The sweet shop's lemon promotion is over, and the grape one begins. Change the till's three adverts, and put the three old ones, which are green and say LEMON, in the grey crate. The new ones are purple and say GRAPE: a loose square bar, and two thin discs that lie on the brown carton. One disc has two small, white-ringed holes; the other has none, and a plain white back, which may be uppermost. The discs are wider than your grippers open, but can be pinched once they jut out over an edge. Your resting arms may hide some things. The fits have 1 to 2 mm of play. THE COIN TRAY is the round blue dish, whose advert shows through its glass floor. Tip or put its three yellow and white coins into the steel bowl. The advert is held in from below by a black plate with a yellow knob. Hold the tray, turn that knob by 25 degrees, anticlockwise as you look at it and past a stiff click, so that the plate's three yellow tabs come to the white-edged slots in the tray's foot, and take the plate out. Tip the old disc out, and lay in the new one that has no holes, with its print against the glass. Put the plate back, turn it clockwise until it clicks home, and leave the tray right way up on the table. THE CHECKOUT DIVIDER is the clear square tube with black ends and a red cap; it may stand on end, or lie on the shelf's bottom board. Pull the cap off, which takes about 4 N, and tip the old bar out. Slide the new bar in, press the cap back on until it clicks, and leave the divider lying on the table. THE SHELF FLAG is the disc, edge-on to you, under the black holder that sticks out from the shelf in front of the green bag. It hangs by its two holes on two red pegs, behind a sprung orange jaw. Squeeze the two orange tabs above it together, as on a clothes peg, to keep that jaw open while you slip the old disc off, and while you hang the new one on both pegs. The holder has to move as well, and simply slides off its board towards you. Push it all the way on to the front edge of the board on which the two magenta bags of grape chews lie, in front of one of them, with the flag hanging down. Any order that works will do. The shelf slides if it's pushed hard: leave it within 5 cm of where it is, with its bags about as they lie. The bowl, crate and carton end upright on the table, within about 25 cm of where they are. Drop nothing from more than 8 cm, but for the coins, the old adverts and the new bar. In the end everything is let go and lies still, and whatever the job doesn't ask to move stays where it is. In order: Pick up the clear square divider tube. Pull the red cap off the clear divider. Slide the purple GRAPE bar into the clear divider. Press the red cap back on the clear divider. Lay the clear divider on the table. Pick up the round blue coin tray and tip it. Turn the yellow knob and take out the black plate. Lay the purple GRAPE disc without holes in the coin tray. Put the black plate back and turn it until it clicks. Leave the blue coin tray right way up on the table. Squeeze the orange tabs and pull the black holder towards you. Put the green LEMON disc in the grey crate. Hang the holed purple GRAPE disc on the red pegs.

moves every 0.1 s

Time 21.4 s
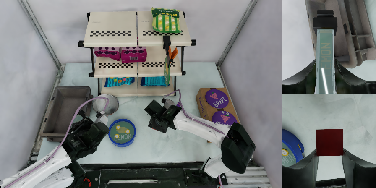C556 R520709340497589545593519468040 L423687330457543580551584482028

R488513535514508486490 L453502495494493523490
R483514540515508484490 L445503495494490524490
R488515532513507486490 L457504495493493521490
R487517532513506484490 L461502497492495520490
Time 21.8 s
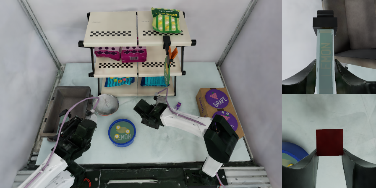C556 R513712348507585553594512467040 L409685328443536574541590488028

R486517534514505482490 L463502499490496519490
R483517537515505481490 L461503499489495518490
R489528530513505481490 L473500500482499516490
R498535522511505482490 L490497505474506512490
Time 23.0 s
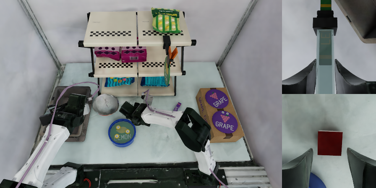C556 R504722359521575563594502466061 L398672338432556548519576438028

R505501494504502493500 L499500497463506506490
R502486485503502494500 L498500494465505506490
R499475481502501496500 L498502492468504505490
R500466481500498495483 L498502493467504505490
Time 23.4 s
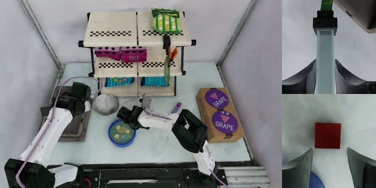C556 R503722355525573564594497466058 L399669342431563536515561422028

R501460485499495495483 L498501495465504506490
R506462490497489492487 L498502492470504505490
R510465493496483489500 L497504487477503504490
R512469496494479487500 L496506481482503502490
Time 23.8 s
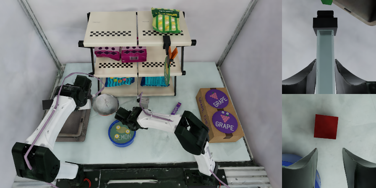C556 R504717352525573564596490475043 L399669345430567526512547413028

R513474496493476485500 L496504481485502502490
R514479496492475484500 L496504483487502502490
R515483495491474484500 L497503484488502502490
R515485495490474485500 L497503486490501501490
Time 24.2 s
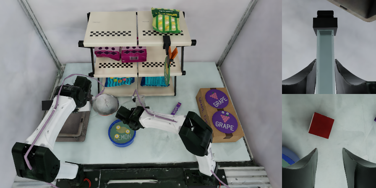C556 R507714351522573565596473497043 L399669343430568523511542410028

R514486496489474486500 L498503488492501501490
R512486498490474486500 L498502490494500501490
R512486499490474487500 L499501493497500501490
R513487500490474487500 L499501496
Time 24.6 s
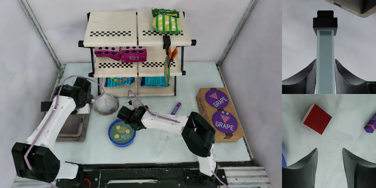C556 R510713350519575563588459522043 L398669341430569520510537408028

R513488500490475487500 L500501498
R513488501490475487500
R512489501490474487500 L500502500
R513489501490474487500 L500503500
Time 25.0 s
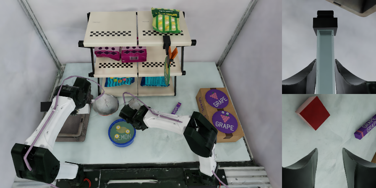C556 R513713350518578560573449545043 L398669340430569520510537408028

R513489501490474488500 L500502500
R512489502490474488500
R512489502490474488500
R512490503490474488500 L513504504505501493490
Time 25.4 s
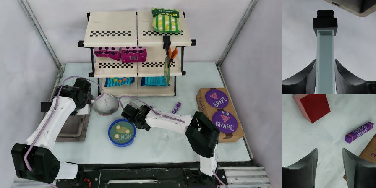C556 R517713350517581557553444564043 L398670340430569519510536407028

R513491503489474489500 L526508507509502487490
R513491503489474489500 L538512509514502481490
R513491503489474489500 L546514511517502477490
R513492503490474489500 L547517511518501475490
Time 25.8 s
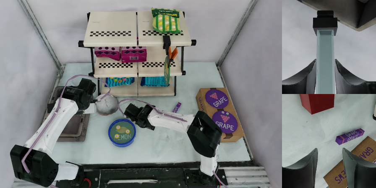C556 R520713351517584552528445579043 L408672342441575529512544411028

R513493503490474489500 L548519511517500474490
R514493504490474489500 L549522512517500473490
R514493505490474489500 L551523513517500472490
R509492504492480493500 L538517512514499478490
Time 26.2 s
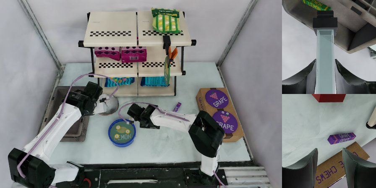C556 R525713352518586548502450587043 L420678344457581541520552417028

R509493503492480493500 L539516513514500478490
R510494503491479493500 L542515515516500477490
R510494502493483495500 L536513513513500480490
R512494503492482494500 L542513515515500478490
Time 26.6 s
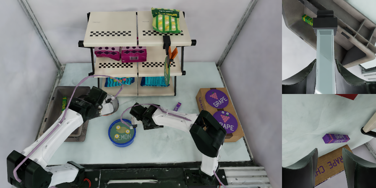C556 R528714353519587546483457589043 L428684345470582549527557422028

R512494504492480493500 L545513517517500476490
R509494503493483496500 L537510515514500480490
R511495503492482494500 L543511515515501478490
R511496503492480493500 L546509518517500475490
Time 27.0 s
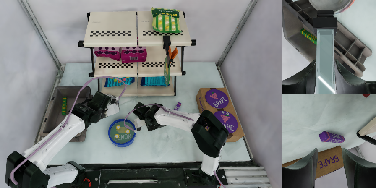C556 R531714354520588543469464588043 L436688346479580556533560427028

R514497503490477491500 L552513518520500472490
R517499503489475490500 L558513518520501470490
R517499504489474490500 L560510520522500468490
R516499504489473490500 L561507522522500467490
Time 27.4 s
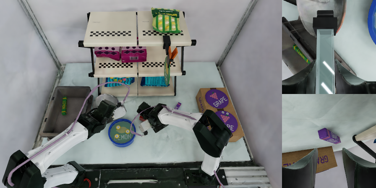C556 R537716356524589539445479581043 L448698347495574568545562436028

R514499504490474491500 L560504521522500467490
R511499503491476492500 L555500520520500468490
R509499502492480494500 L550496519518500471490
R505498501494485497500 L539491518514499477490
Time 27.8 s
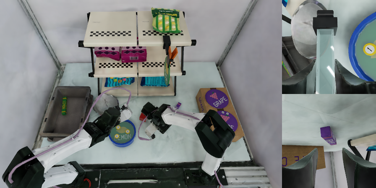C556 R541718357526589537429492569043 L459703349509564577556560443028

R505497501495488498500 L535491517512499480490
R505497501495489499500 L531491515511500482490
R506497500495490499500 L529494512511500483490
R505497499496492499500 L526494510509500485490
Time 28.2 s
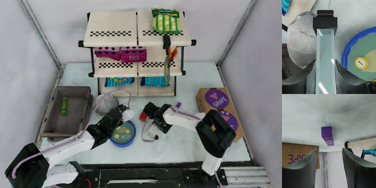C556 R542718358527589537422497563043 L464705351515558580562558447028

R504497498496493500500 L525492511509500485490
R504497498496493500500 L523490512509499486490
R505497498496493500500 L522490511509499486490
R505496499497494500500 L522492510508500487490
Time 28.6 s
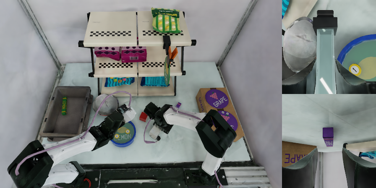C556 R543719358527589536419501559043 L468707351518555582565556449028

R504496499497495501500 L520491509508500488490
R503495499498496502500 L517489509507500489490
R503495498498497502500 L515487509507500490490
R503495498498498502500 L514487509506500491490
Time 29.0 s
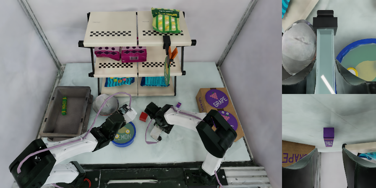C556 R543719358528589536418503557043 L469707352519552583567555450028

R502495498498499502500 L513488508506500492490
R502495498498499503500 L512489507505500492490
R502495497499499502500 L511489507504500493490
R501497497 L508490506504500494490
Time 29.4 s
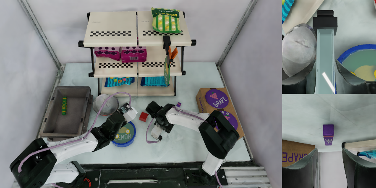C556 R543717359525590537417500556043 L471706353521549584569554451028

R501500496 L506492504503500496490
R501503497 L505494503502500497490
R501504497 L503497502
R502503497 L501498501
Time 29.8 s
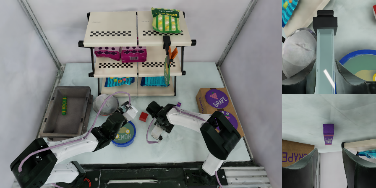C556 R543717358524590536417500555043 L472705354522547585571553453028

R501502498
R501502499
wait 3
R504508507498501502500
R507514512497501503500
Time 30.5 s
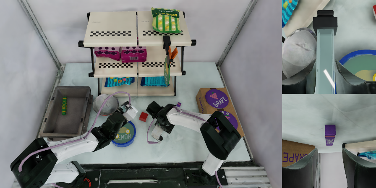C556 R544718358525590535417501556043 L472705354522547585571553453028

R508518515496501504500
R505520515497500504500
R500519512499499503500
R497516511500498503500
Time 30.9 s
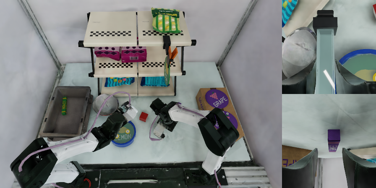C556 R548722361524592531418502557043 L472705354522547585570553452028

R497513509500498503500 L501498500
R498512509 L502498501
R498512508 L502498501
R498513507 L501498501
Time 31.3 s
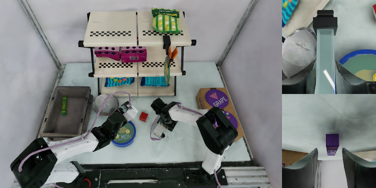C556 R548725362523593530418502557043 L472705354522547585570553452028

R499514507
R499512507
R499509506
R498506505
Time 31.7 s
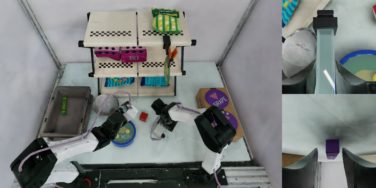C556 R548727363523593530417502556043 L472704354522547585571553453028

R498505504
R498504504
R498504504501500501460
R498504504501500501460
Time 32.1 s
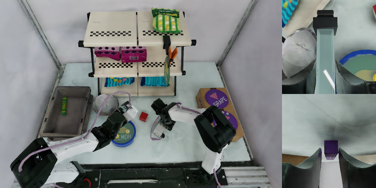C556 R548727363522593531417501556024 L472704354522547585571553453028

R499503502501500500470
R499503501500500500481
R500503500500500500481
R500503500499500500481
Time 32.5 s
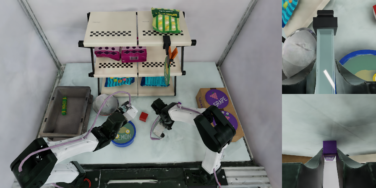C556 R547727364521592532417500556019 L472704354522547585571553453028

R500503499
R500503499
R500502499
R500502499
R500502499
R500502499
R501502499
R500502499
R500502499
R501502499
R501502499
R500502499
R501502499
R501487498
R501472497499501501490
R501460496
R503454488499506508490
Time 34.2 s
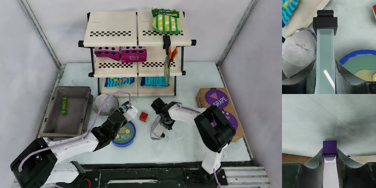C556 R548726363522593528417503556019 L472704354522547585570553452028

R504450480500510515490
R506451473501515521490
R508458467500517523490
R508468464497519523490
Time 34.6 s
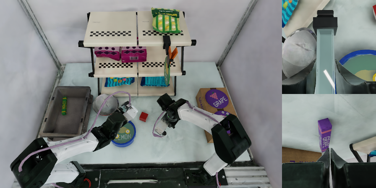C556 R549715358508596527425488565000 L472704354522547585570553452028

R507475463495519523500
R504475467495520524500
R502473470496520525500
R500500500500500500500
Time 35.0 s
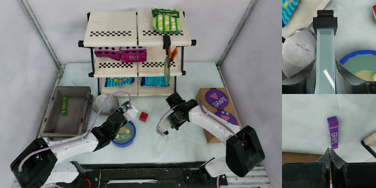C556 R552709351493597524440477576000 L472704354522547585571553453028

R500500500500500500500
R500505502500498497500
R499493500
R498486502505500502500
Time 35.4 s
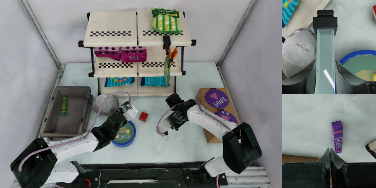C556 R552714351496598519439482577000 L472704354522547585571553453028

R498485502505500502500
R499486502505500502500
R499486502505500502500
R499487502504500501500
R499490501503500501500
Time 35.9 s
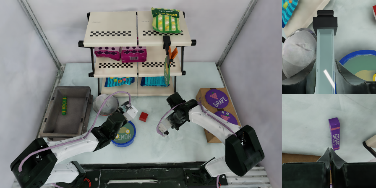C556 R552711351494597522439479576000 L472704354522547585571553453028

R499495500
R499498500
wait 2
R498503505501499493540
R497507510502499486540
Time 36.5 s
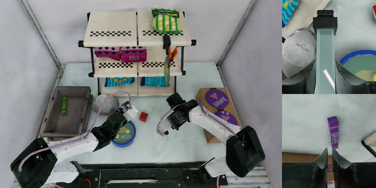C556 R551710352496597524437479575022 L472704354522547585571553453028

R496511514502498480536
R497515518502500477506
R500514519503501476500
R502512520505501476500
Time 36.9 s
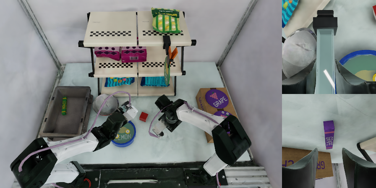C556 R548715355514595526431491571043 L472704354522547585571553453028

R504507515504502482500
R506503509503503489500
R507499505503503494500
R505498504502503496500
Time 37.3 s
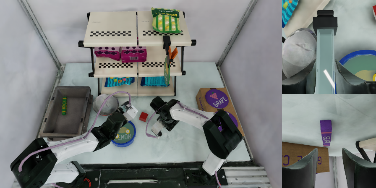C556 R548716358524593529430496571043 L472704354522547585571553453028

R506504505501503497500
R506510506501502498500
R507515506
R507518507
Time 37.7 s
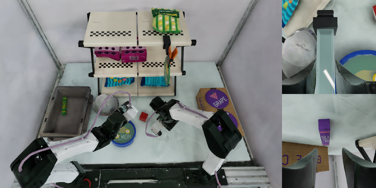C556 R548716359524592531430495571043 L472704354522547585571553453028

R508520505
R509518502498501498500
R509518501498501497500
R509517502498500497500
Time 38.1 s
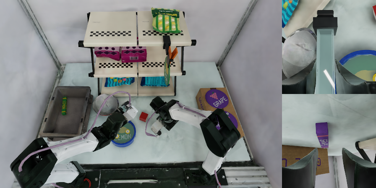C556 R548719360524592531431494572043 L472704354522547585571553453028

R510519502498500497500
R511519501497500497500
R510517501498500498500
R508514500498500498500
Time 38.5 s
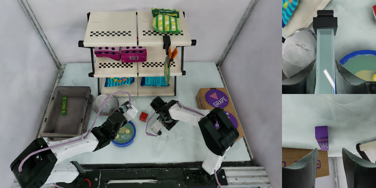C556 R549721361524592531431494572043 L472704354522547585571553453028

R507512499498500498500
R507511498497500498500
R507511498497500497460
R507511498497500497460
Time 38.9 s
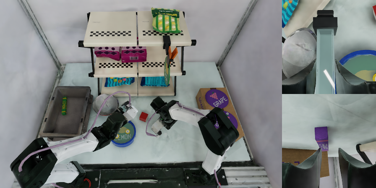C556 R550722361525592531431494572015 L472704354522547585571553453028

R507510498498500498470
R505507498
R503502500
hold
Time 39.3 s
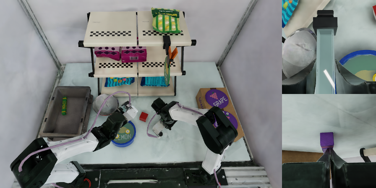C556 R551724361526592529431497572000 L472704354522547585571553453028

R499498501
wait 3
R497490497
R494482494
R492473492500500500540
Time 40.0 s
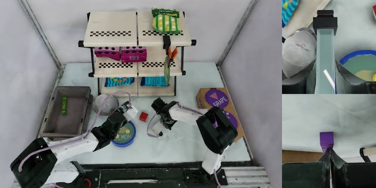C556 R551724360527592529431498572003 L472704354522547585571553453028

R490465491500501500540
R490467494502501502540
R493474496502501502516
R498483496502502502512
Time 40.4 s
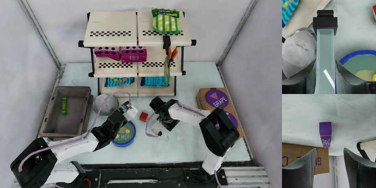C556 R550718359527592529430498571050 L472704354522547585571553453028

R498487496501502501505
R497487498
R496487499502501502500
R496488500502501502500
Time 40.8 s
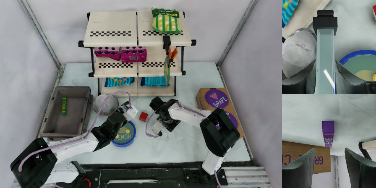C556 R550717358527592528431498572053 L472704354522547585571553453028

R496490501502500502500
R498495501
hold
hold
